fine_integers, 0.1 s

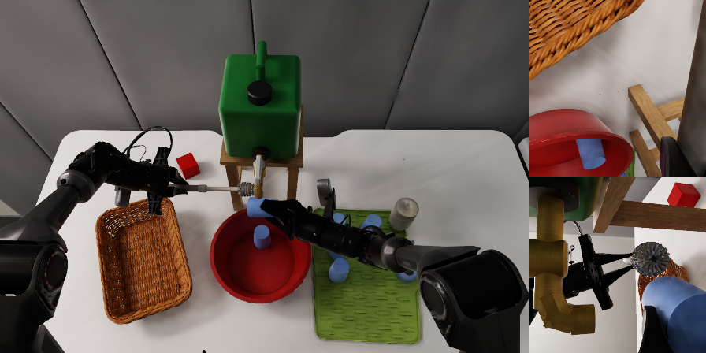R 358 0 191, 44 87 -19, -3 -20 -98, 38. L 424 202 161, 27 -45 -85, 95 -4 32, 14. Camera -6 -23 896, 54 4 -84, 5 -100 -2
35843,-48,19093,-17446,3577,-3880,3827,42417,20189,16107,19403,17249,-1311,1429

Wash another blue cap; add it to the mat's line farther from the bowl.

35828,51,19199,-17427,3546,-3939,0,42457,20193,16132,19398,17244,-1297,0
